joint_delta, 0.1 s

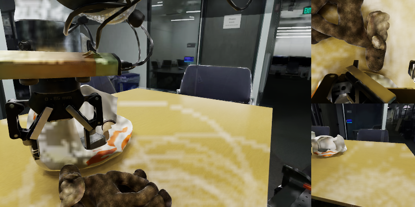R joints 34 21 21 -108 -9 127 64, 372 504 96, 0 0 -100, 8 100 0, 75. Camera 21 543 275, 80 -54 -26, -55 -83 3

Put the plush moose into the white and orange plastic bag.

R501517494487491528508491
